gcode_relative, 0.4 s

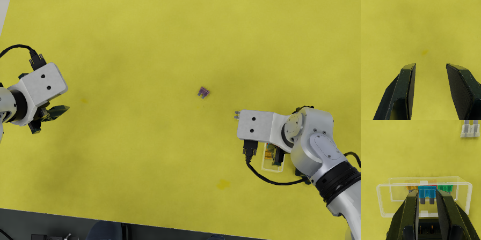R 284 -181 36, 2 18 -98, 99 -10 0, 17. L 320 199 94, 33 -44 -83, -84 -54 -4, 31. Camera 106 -26 992, 21 2 -98, 8 -100 0

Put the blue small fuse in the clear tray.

T1 G91 G1 X-0.3 Y-0.5 Z-2.3 A0.0 B0.0 C0.0 S0.0
T2 G91 G1 X0.0 Y0.0 Z0.0 A0.0 B0.0 C0.0 S31.3
